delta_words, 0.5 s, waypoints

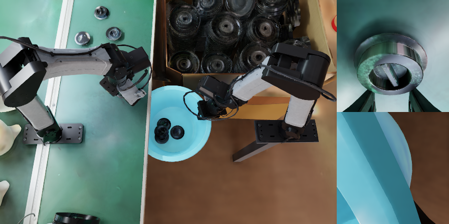R 124 1008 288, -38 92 -12, 89 39 24, 17. L -184 903 377, -18 97 18, -66 1 -75, 35. Camera 924, 0 96 29, 100 0 0

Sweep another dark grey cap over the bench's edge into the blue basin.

R right 0 tipaway 0 close 17 L right 96 down 4 near 79 tipaway 1 ccw 4 tipleft 1 close 1
